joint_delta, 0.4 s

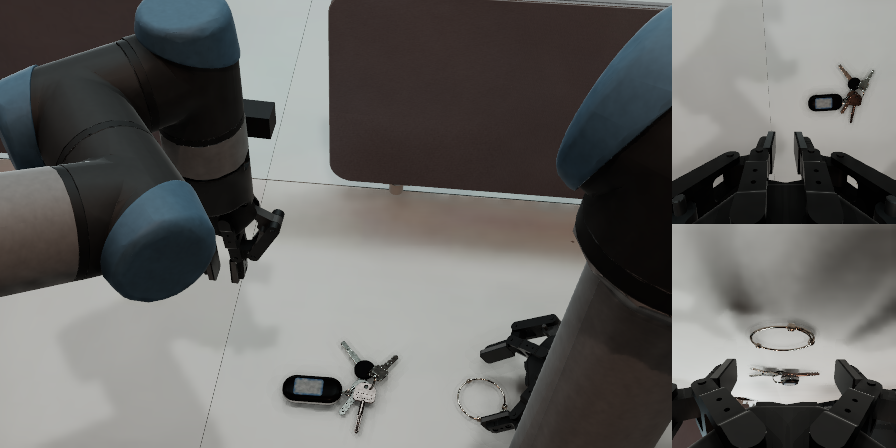R joints -216 -81 146 -117 -51 40, 332 -190 33, 0 79 -62, -100 0 0, 85. L joints -232 -106 123 -107 -90 -49, 327 107 229, 0 0 -100, -5 -100 0, 18. Camera -193 -70 868, 68 8 -73, 12 -99 0

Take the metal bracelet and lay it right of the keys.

R479455479577487479501 L500500500500500500501
